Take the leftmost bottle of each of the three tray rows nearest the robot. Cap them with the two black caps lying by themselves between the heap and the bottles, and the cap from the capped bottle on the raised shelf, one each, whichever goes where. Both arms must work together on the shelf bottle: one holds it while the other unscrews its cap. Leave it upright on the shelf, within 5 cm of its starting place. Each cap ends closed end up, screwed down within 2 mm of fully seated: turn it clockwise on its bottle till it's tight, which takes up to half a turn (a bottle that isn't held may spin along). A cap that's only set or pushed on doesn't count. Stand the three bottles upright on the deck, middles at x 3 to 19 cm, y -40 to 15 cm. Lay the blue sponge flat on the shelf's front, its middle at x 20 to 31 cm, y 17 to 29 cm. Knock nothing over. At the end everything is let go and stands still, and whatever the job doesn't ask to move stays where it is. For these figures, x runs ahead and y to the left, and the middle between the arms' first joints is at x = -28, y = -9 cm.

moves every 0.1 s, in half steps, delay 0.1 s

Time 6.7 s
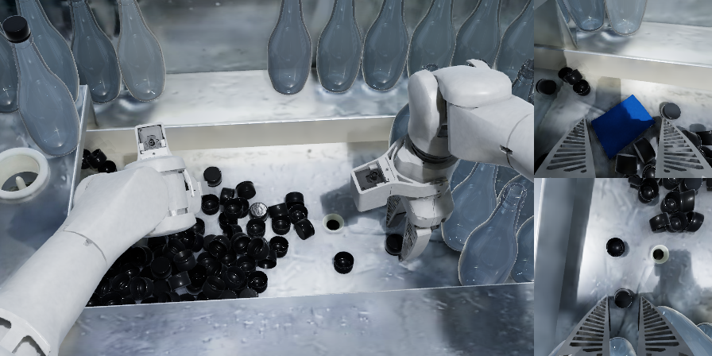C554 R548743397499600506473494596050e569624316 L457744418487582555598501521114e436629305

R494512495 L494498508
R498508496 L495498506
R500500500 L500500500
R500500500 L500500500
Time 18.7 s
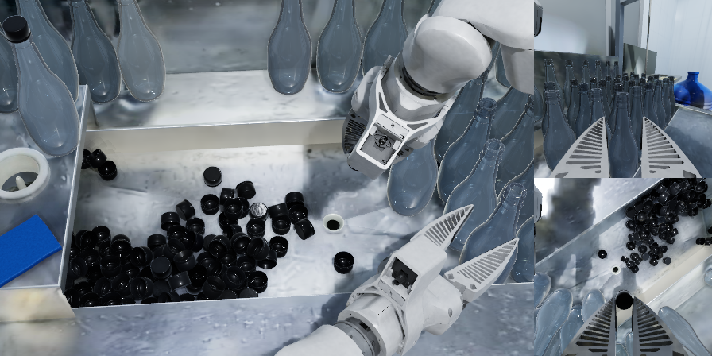C554 R529696402485594531415472545027e600600315 L569700377571518568569498428058e443652275

L534504532
L545502543502498497500
L547500541
L544498535
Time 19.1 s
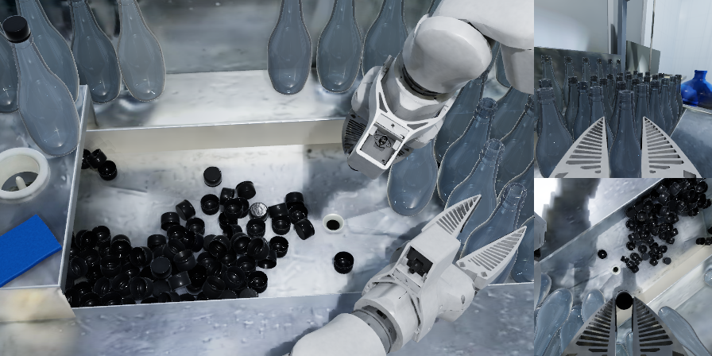C554 R529696402485594531415472545027e600600315 L574703383570517569570498429058e451650279

L531494522
L521490512
L509494504500500497460
L504496501500500497460
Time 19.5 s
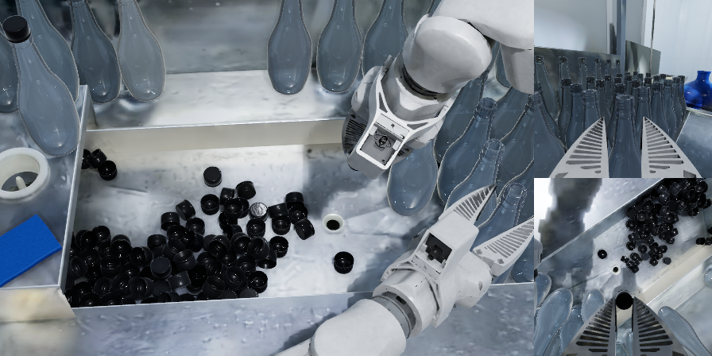C554 R529696402485594531415472545027e600600315 L579703387571517569570498429048e459646285

L502496501498500499462
L502496501498500499465
L502496501500500497465
L500496500500500497465
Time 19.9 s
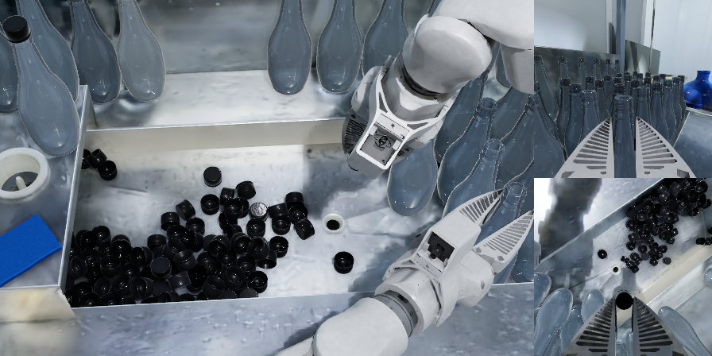C554 R529696402485594531415472545027e600600315 L580703387571517569570498428035e459646285

hold
hold
L502496501
L500494500
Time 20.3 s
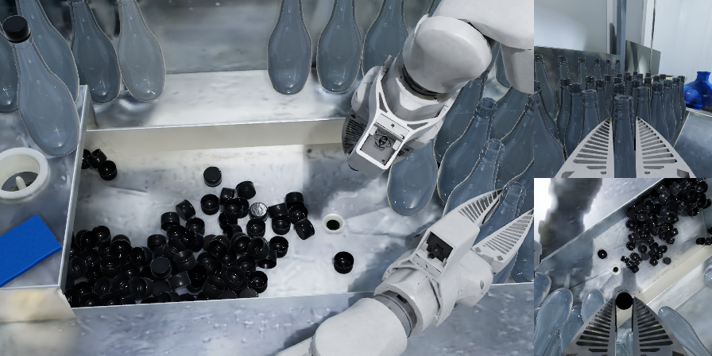C554 R529696402485594531415472545027e600600315 L580703387571517569570498428035e458646285

L495484496
L489474495502498501490
L462472497511496505490
L441474499519494511490
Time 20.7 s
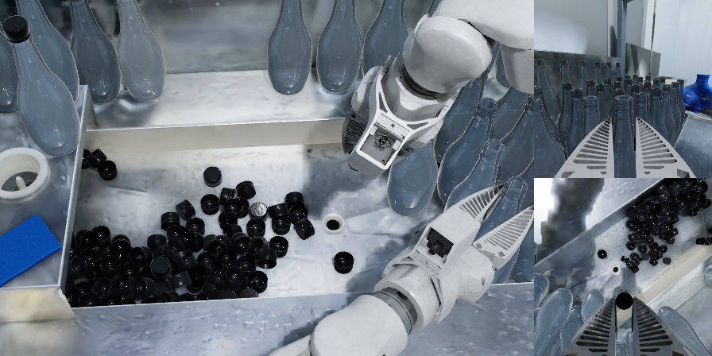C554 R529696402485594531415472545027e600600315 L577697387570515570571500429035e453648282

L408488507530490520490
L385498513540486527490
R500498497501498498490 L367508527540486529490
R499494494503494500490 L364508535536486531490
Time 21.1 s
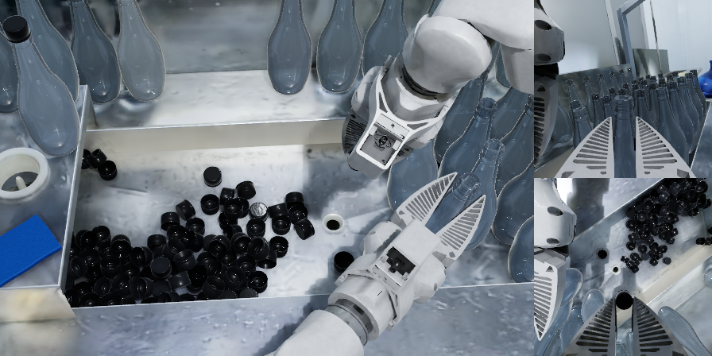C554 R529696402485594531415472544027e602599314 L556697390562508578574528439035e441650279

R500474483513480507490 L365506543532488531490
R504456474519466511490 L369502548529492531490
R509442460524454515490 L390498546523494526490
R514438453527448517490 L401498544516492522490
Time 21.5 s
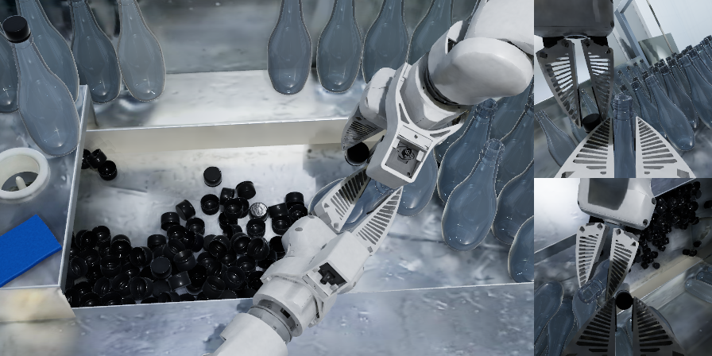C554 R528687399471587539410461519027e610597307 L532699397556505583569553450035e431649279

R515452456519460514490 L436496530512496514490
R515468466511474508490 L464494519507498507490
R506480485506488505490 L489492509
R504492495 L498492503
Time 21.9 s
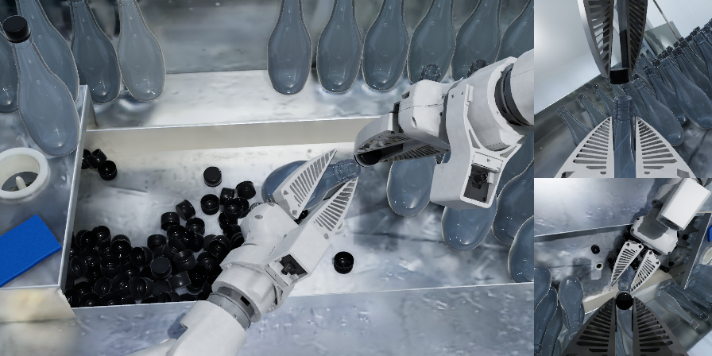C554 R530681392456581540411454496027e619595297 L523699401554505584566559454035e426647280

R499496502 L500494503
R498496503 L498494503
R499496502 L498496503
R499496502 L498496503
L499496502
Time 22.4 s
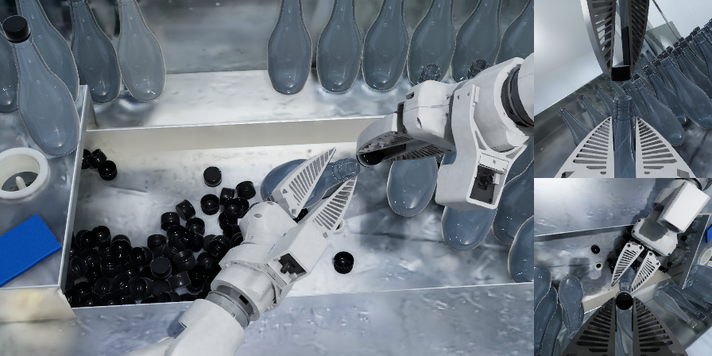C554 R530680392456580540412454495027e620595296 L523699401554505584566560454035e426647280

hold
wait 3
R497506498500500500505
R492512494
R486520495
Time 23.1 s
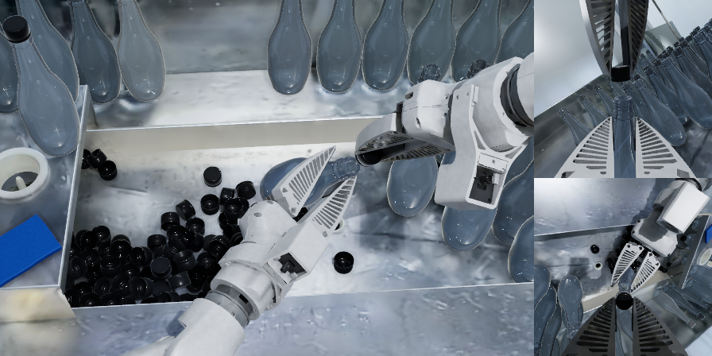C554 R529680392456580540412454495027e619595296 L523698402554505584566560455035e426647280

R484526495
R486530499
R486530502
R490528507
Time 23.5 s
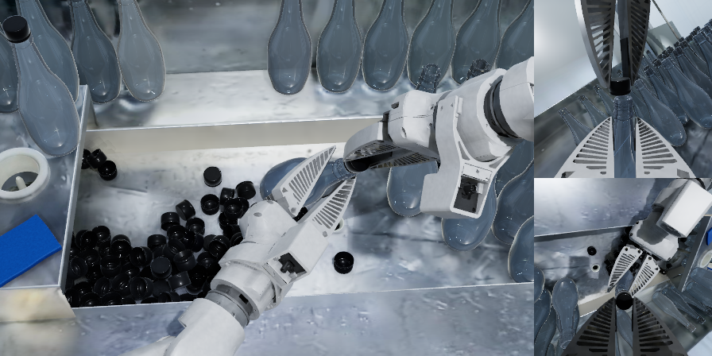C554 R526684392455580540412453494027e618597297 L523698402554505584566560455035e426647280

R491528509
R493522507497504500500
R494516505495508504500
R498512503487520511500 L504500498
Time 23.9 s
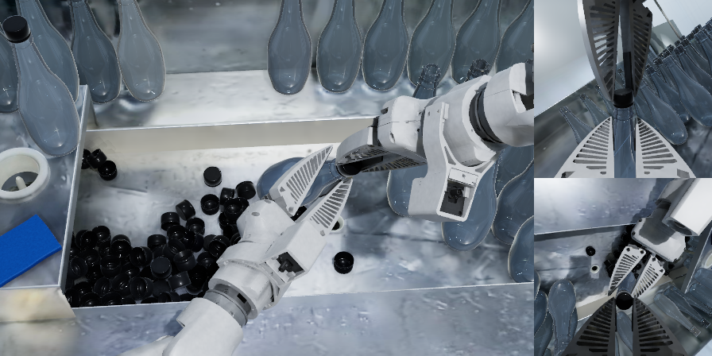C554 R524687393456580540412453496027e617598299 L522699402553505585566561455035e426647280

R502510501481532516500 L507496497
R503508500475546521500 L508494496
R506508499470554525500 L510492497
R506508499468558526500 L510492497
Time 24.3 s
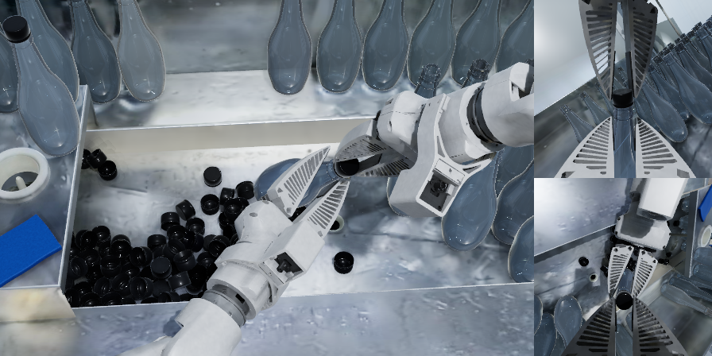C554 R524688394455580539424443530027e617600298 L521700402553506585566561455035e426647280

R506508499468558526500 L510492497
R504508498468558526500 L508494496
R504508498468558526500e499524492 L508494496
R504508498470552525500e497524493 L508494496
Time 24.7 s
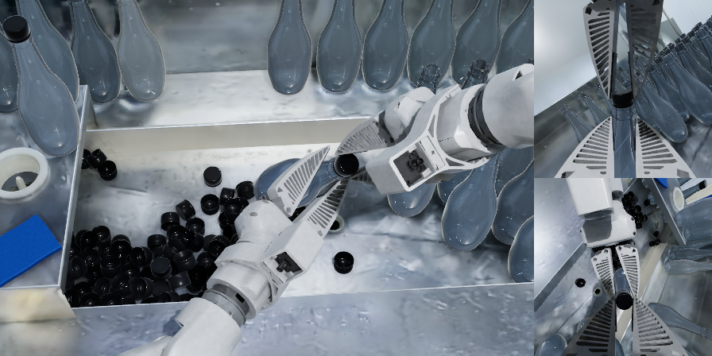C554 R524688394456580540456442568027e617602297 L521698403553505585566561456035e426647280

R504516491471548523500 L509498494
R503514492478536516500 L509500494
R503512492485526511500 L508500496
R500510493491512506500 L508498496
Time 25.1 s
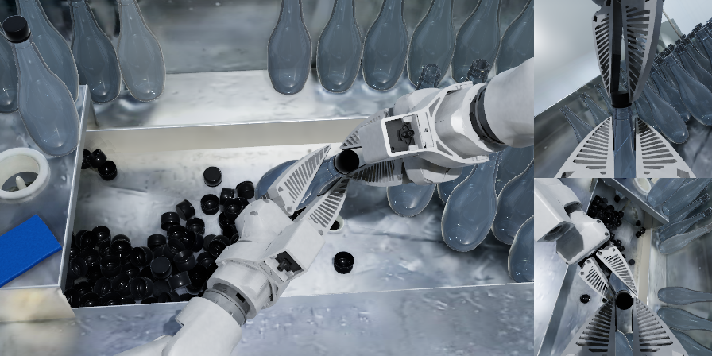C554 R524688394456580540482449584027e617605296 L521699402553505585566561455035e426647280

R499510494 L508498496
R499508494 L507496497
R499506494 L508496496
R499506494 L508496496
R499506494 L508496496
R499506494 L508496496
R499506494 L507496497
R499506494 L507496497
R499506494 L507496497
R499506494 L507496497
R499506494 L505496496
R499506494 L505496496
R499506494502494497500 L507496497
R499508494505486494500 L507496497
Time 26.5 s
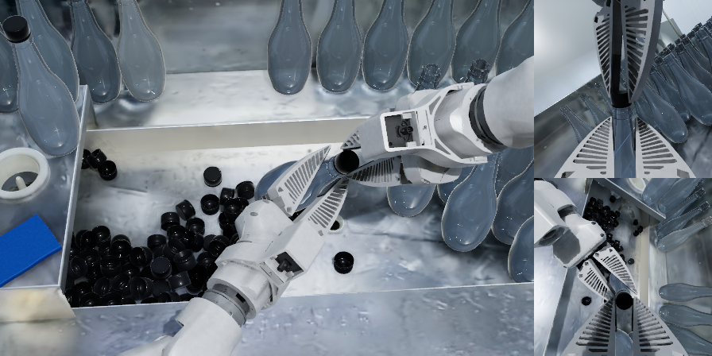C554 R524689394456581540484449585027e617605296 L521699402553505585566561455035e426647280

R498506496512474487500 L505496496
R496506495517466483500 L505496496
R496506495511474488500 L507496497
R496506495504486495500 L507494497
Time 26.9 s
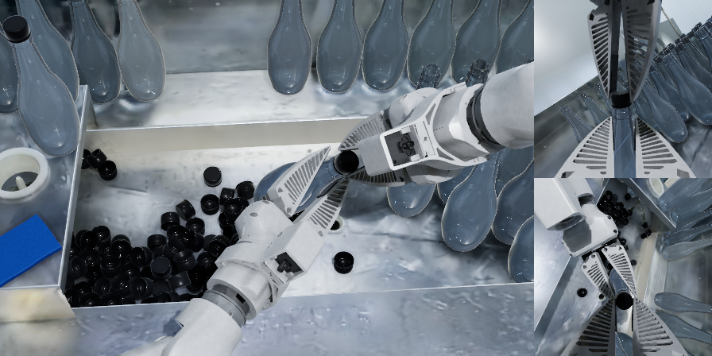C554 R524689394456581540464444574027e617604296 L521699402553506585566561455035e426647280

R499508494491512506500 L507494497
R499508494480534518500 L507494497
R500508493472550524500 L507494497
R500508493468556526500 L507494497
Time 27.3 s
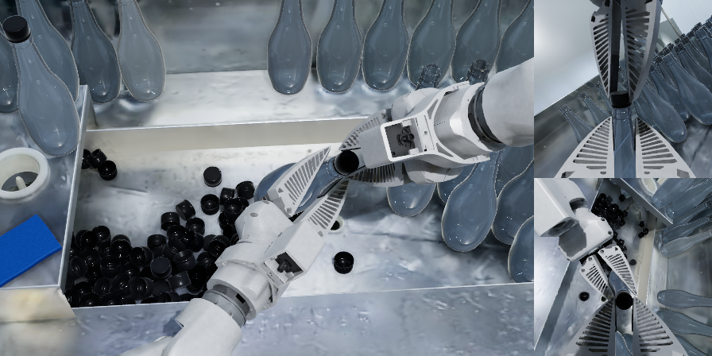C554 R524689394456581539485450585027e616605297 L521699402553506585566561455035e426647280

R500508493466558527500 L507494497
R500508493466558527500e486528502 L507496497
R499508492467558528500e484532501 L504498498
R499518487466558527500 L502504497
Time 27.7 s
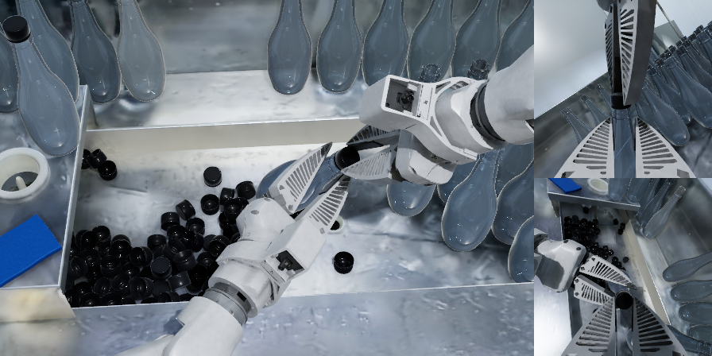C554 R525688394456581539526470592027e615608297 L522697403553504585566560456035e426647280

R498516486464558529500 L502508497
R499514487464558529500 L502508497
R498514489464558529500 L500508497
R498512489464556529500 L498508499
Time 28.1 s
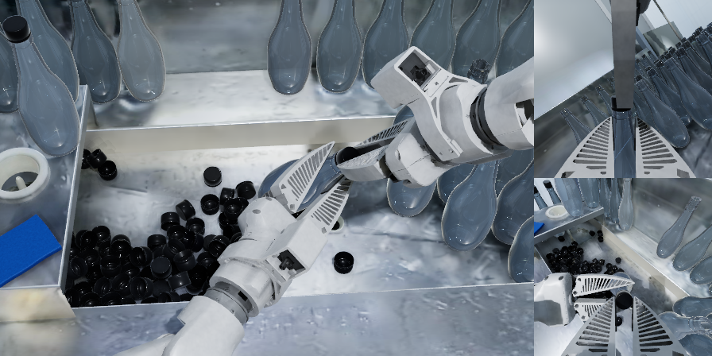C554 R525688393456581539570504571027e611614298 L522697402554504584566560455035e426647280

R497510490464558529500 L498506499
R497510490466558530500e485540487 L497504500
R495508494466558530500e487542481 L496502502
R493512493466558530500 L496504502
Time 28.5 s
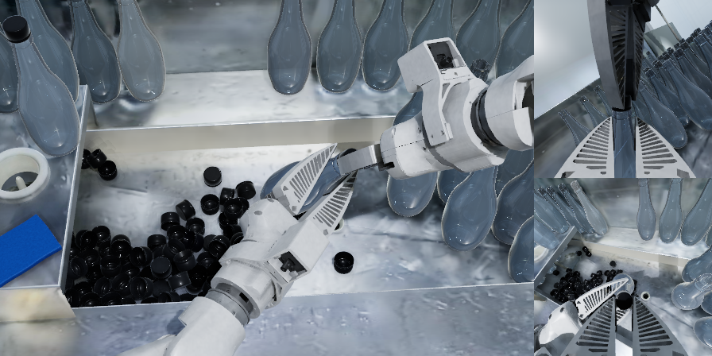C554 R524688393456581539589533533027e609619296 L523698402554504584566560455035e426647280

R495508494466560530500 L496504502
R496506495466560530500
R498506496471552526500
R498504496474544523500
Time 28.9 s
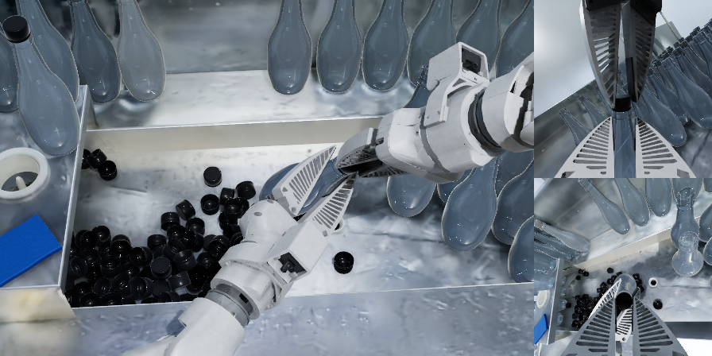C554 R524688393455581539584553487027e609624292 L523698402554505584566560455035e426647280

R499502494482528514500
R499502494493514507500
R499500494498504503500e513484499
R499500492500498500500e515478503
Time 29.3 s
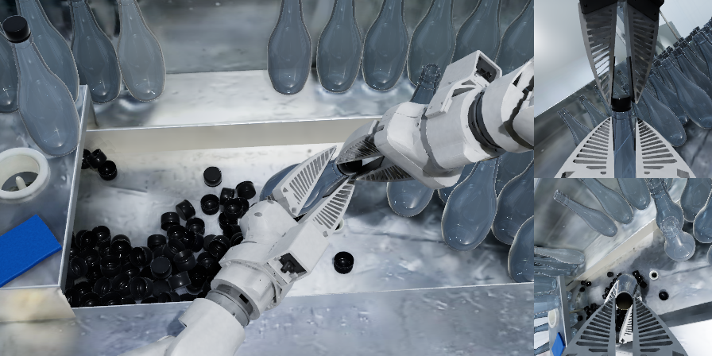C554 R524689393455581539578556472027e609625290 L523699401554505584565560454035e426647280

R500494497 L498496503
R498496499 L498496503
R497498498 L495498504
R497500498 L496500502
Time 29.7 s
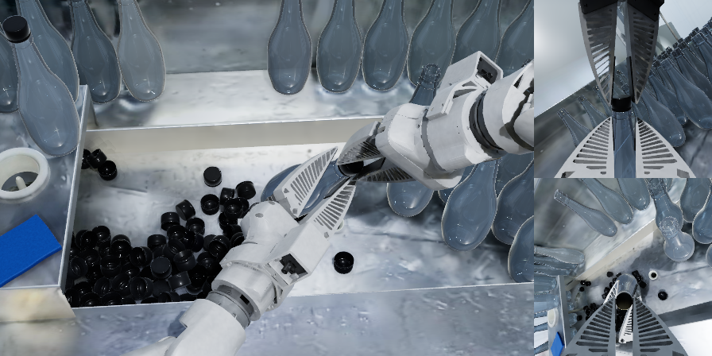C554 R524688392456581539579556474027e611623291 L523698401554504584566560454035e426647280

R497500498
R498500496
R498500496
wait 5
R498500499499498502524
R498500499499498502524
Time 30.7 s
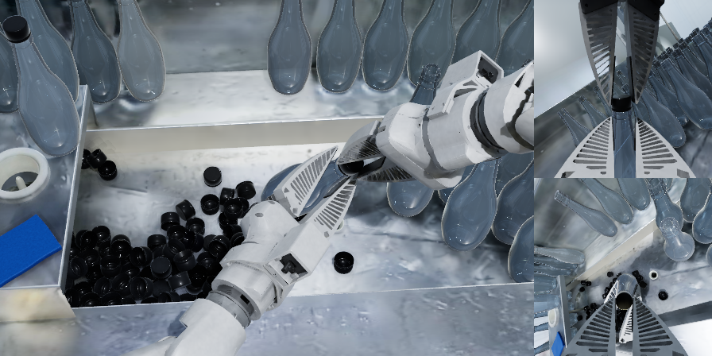C554 R524688392455580538578556474035e611623291 L523699402554505584566560455035e426647280

R500500500500500500516
R501500498 L504496498
R506490495e516480499 L503496500
R514482491e522470496 L503498500
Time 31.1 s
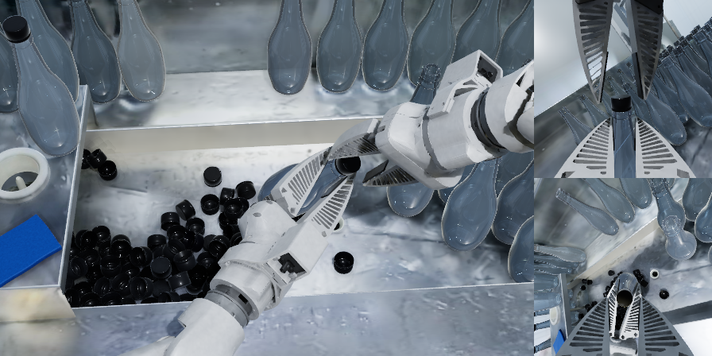C554 R524689390455581537579556474050e612621290 L522699402554505584566561455035e425647280

R524456495 L495490494
R527448487 L484480491500500497490
R526458484 L460464481497502493490
R527470487501500496500 L441452469496504492490
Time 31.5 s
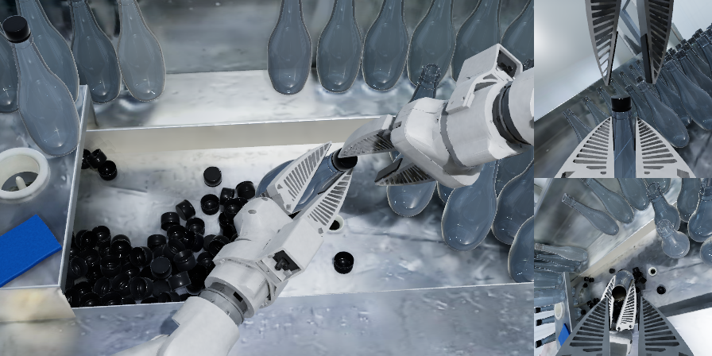C554 R528680388454580538578557474050e616616289 L519693400554503584567558454035e419645276

R516506495503492490500 L419448448492504487490
R506538499505482486500 L410450430487506483490
R498584503506470477500 L407468407484506481490
R494610508508462471500 L410482395481504479490
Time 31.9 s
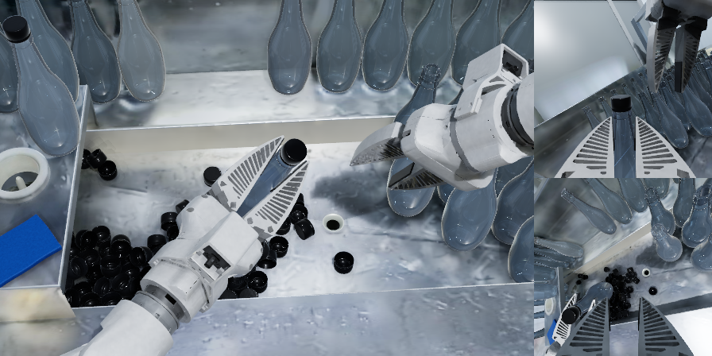C554 R531688387459584535586548485050e614617291 L501681390556502583573546449035e402639264

R484622508507458466500 L413498385475502477490
R481626509507458460500 L414500381475502477490
R475618507502462457500 L417504380475504477490
R473614507498466454500 L417506380475504477490
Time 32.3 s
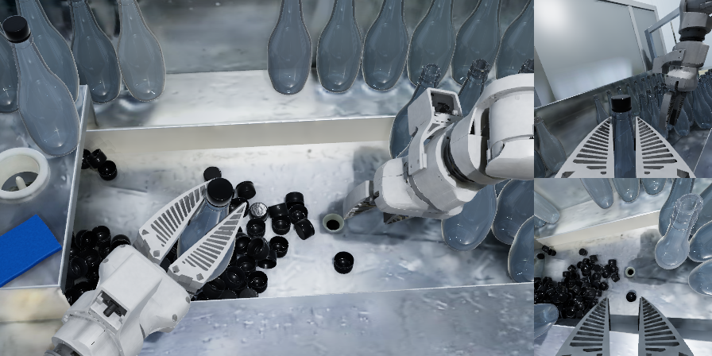C554 R530716387476593528597522512050e600624300 L483679369557505582579523444035e387627250

R476584510497472463500 L432516399480502480490e467442454
R477560508494478474500 L448526418483502485490e483466463
R487530508496488485500 L470538446488502489490
R489510505499496494500 L484542471494502495490
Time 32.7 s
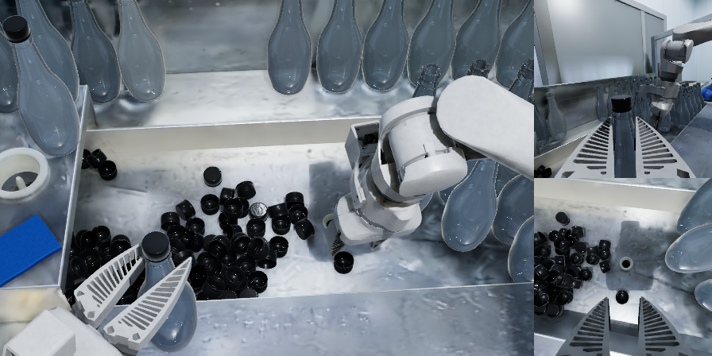C554 R526730388491597523596503527050e584627309 L471683353559508581580508441035e382619243

R498502506 L494526491
R505502504 L500512497
R505500504 L501508498
R505500504 L502508497
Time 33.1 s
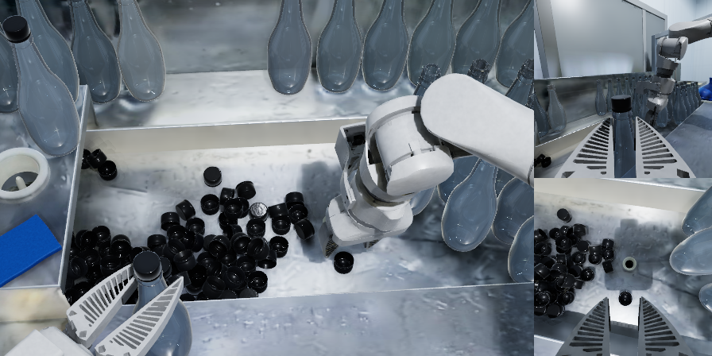C554 R526730388491597523596502527050e582628310 L470686353559507581581507441035e383620242

R505500504 L504506495
R505500504 L504506495
R503500502 L504508495
L504508495
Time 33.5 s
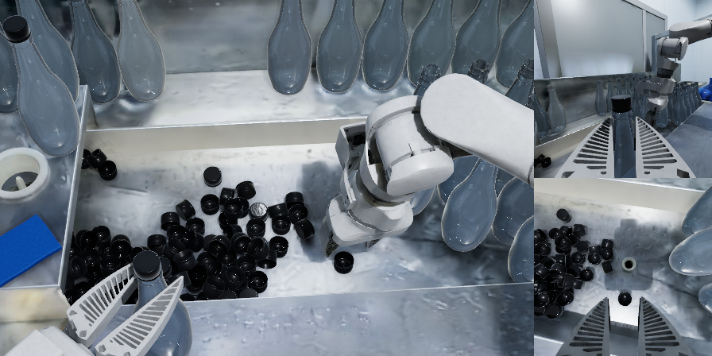C554 R526730388492597523596502527050e582628310 L471686353559507581580506441035e383620242

L502506497
L502506497
L502506497
L501504498
L500504497
L500504497
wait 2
R500512500 L500502500500500500524
R501526498500498500500 L498502499500500500524
R495542496 L498502499499500502521
R495554494499498502500
R493548493 L498494499
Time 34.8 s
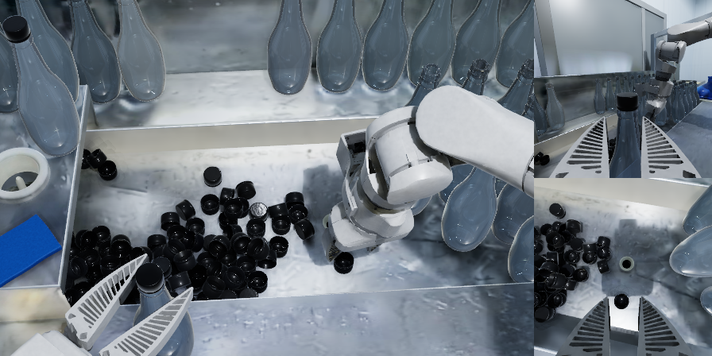C554 R527736389492597523596501528050e580629310 L471687352559508580580506440056e383620242

R494538495 L495496496
R494522495 L482494480
R494512495 L473490466
R495506496 L467492444501500498500
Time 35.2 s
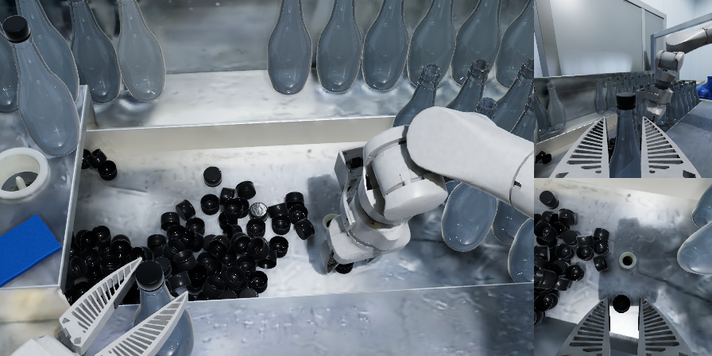C554 R527742388492597523596501528050e578630309 L468686348559508580580507441056e382618241

R495504496 L465492430501502496500e492476474
R495504496499500502460 L501490427503514490500e502500474
R495504496499500502460 L540492428503524485500
R497502498500500500470 L581480463506534477493
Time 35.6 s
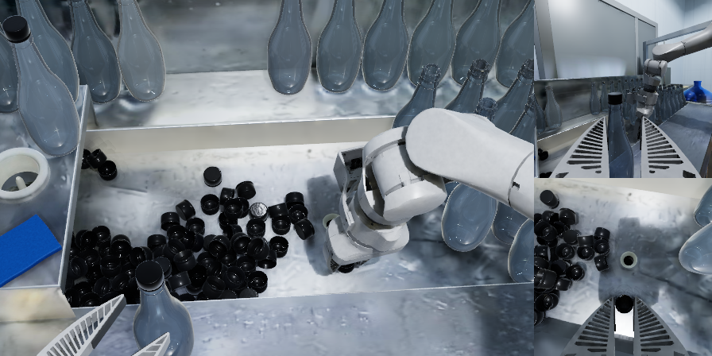C554 R527742388492597523596502528029e578630309 L468685335565504576576504435056e382617239

R498502499500500500474 L614466493510542473493
R498488499500500500474 L612456529516540475500
R498472499500500500474 L601454548516536477500
R493444490500500507490 L566466545512524484500
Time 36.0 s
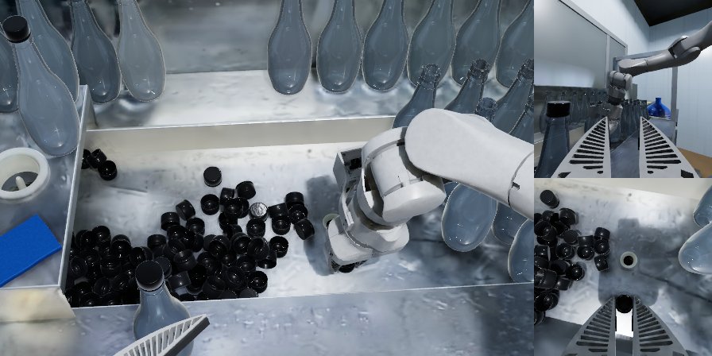C554 R527741388492597523596501528027e580630309 L492680332585487550550497414049e389631245

R490422483498498513490 L539474535507512490500
R486410465492494531490 L515488521502504497500
R477404446484492545490e584480469 L505494511
R476400428474494556490e574478470 L498498506e505504494
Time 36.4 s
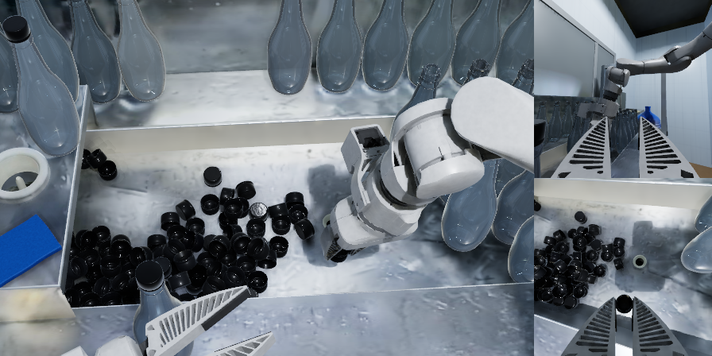C554 R521722383471594519592523531027e591626306 L497677336588482545545498411049e394636251

R470410402467492560490 L498498503e505506494
R470402402473494564490
R471396407478500568490
R476402401476498567490 L499496502
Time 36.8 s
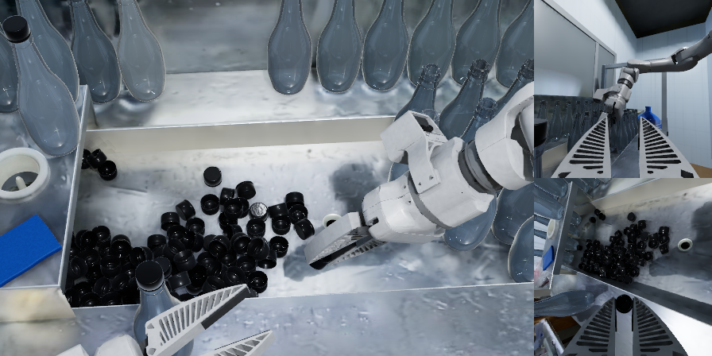C554 R512700365430571501569568526027e604623299 L497677336587482545545497411049e394637251

R473406401475496566490
R471406407470496562490
R474412417469494556490
R480436439475494541490
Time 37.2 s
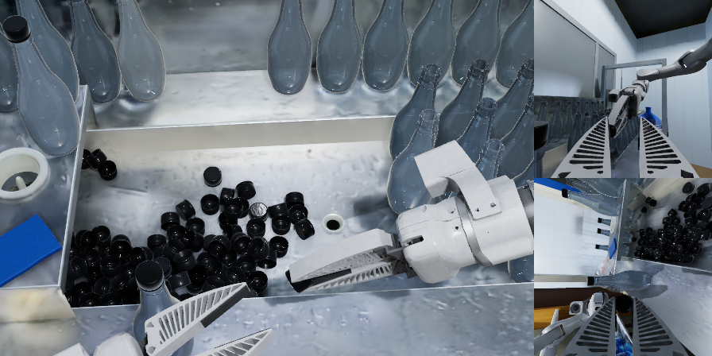C554 R506680347406532488530594512027e609625291 L496677336587482545545497411049e394636251

R485456457482494529490
R491478479492496514490
R496492492
hold
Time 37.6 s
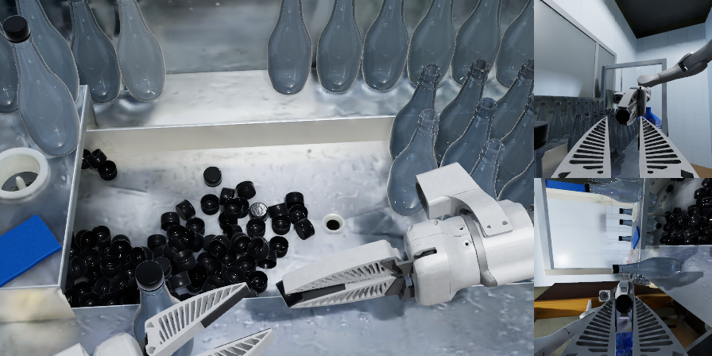C554 R504675341403519483518598506027e608627290 L496677336587482545545497411049e394637251

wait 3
L508500506
L517498510
L528492516
L534490517
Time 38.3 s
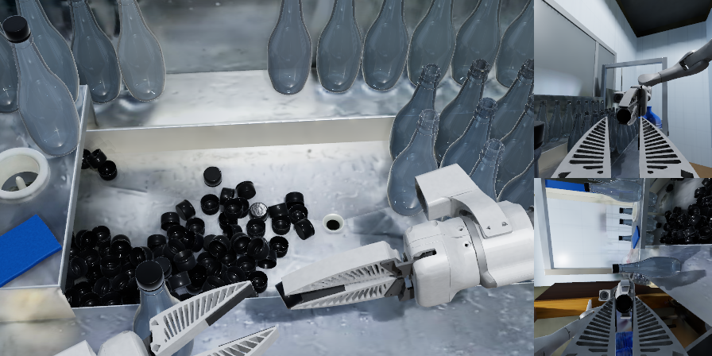C554 R504675341403519483518598506027e608627290 L499677338587482545546497411049e395637251

L533490516
L528490516
L519492511
L513494507
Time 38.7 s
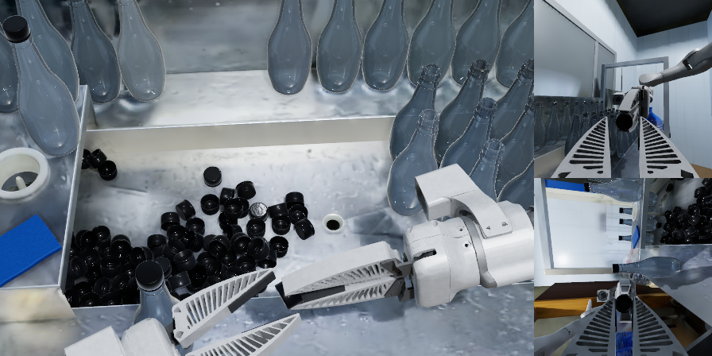C554 R504675341403519483518598506027e608627290 L504676341587482545546497411049e396638252

L508496503
L504498501
L503498500501500498460
L503498500501500498460
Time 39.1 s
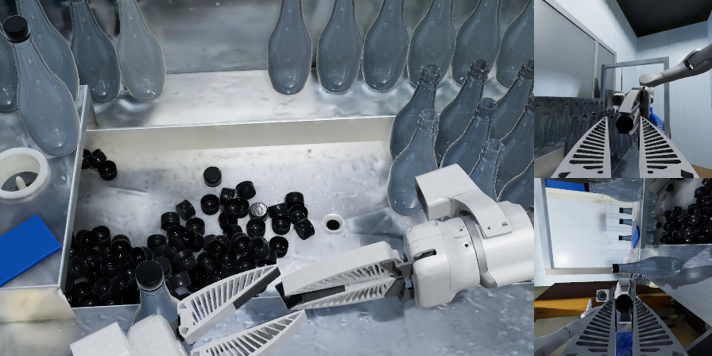C554 R504675341403519483518598506027e608627290 L505675341587482545546497411030e397639253

L500498500501500498470
L499498502500500500473
L499500502500500500473
L499498502500500500473
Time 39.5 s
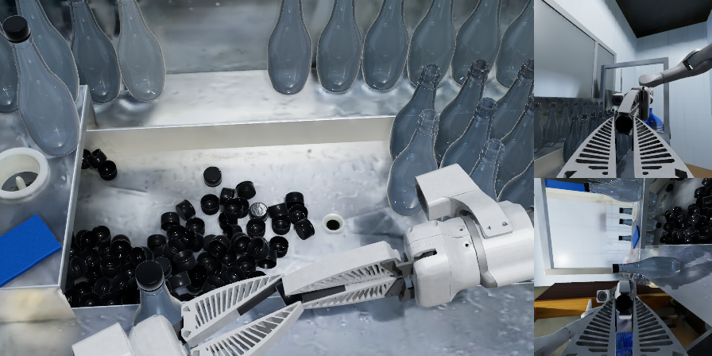C554 R504675341403519483518598506027e608627290 L505675341587482545545498411028e397639253

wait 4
R500500500500500500525
R500500500500500500525
R502500501500500500522
hold
R515496503
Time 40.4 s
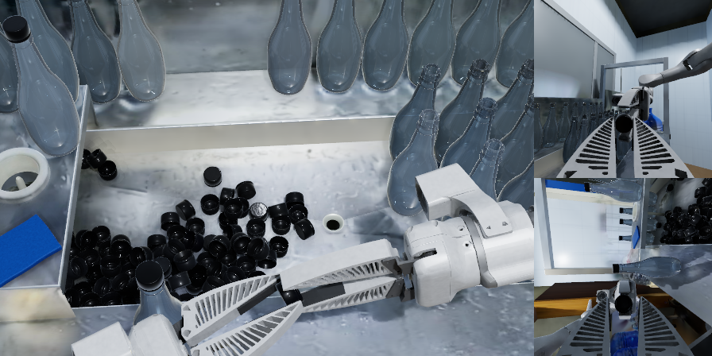C554 R504674341403519483518598506049e608626290 L505675341587482545545498411028e397639253

R530494507e514478505
R549494511e518472506 L502502501497498500490
R560486523 L504502505496498502490
R554490524504504501500 L513506517481490509490
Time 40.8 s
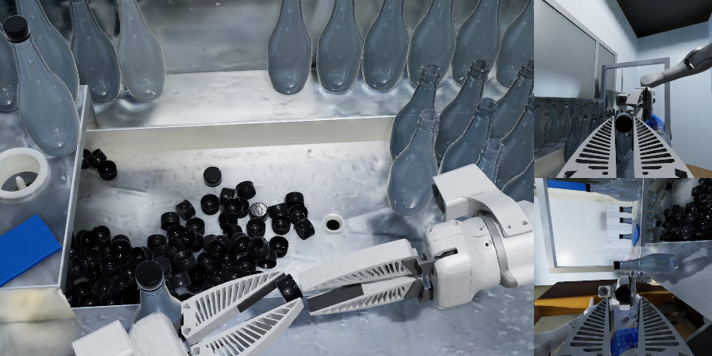C554 R512672341403518482517598505049e610624290 L505675342587482546546496411028e395637252

R545498520506506499500 L520510530467480515490
R537518537518516499500 L531518542450474521490
R534532552531524498500 L534524555441468527490
R537554569546534494505 L532520551448472524490
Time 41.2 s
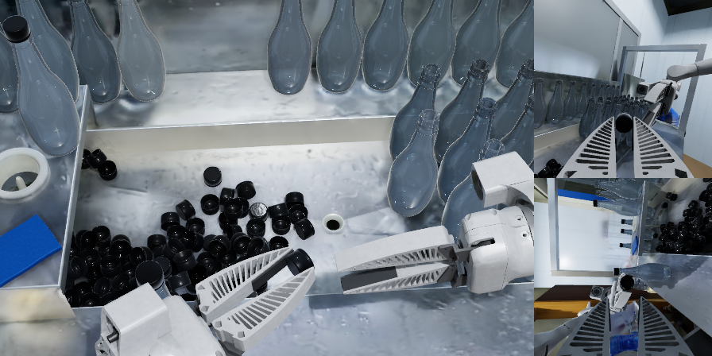C554 R519674348402520494518597515049e615621285 L509678354575512565565477428027e389629251

R542568582557544490505 L528514543458480521490
R547576586559546483506 L516504532476490512490
R548576584558548478500 L513492517493496507490
R558562580557550472500 L504498508
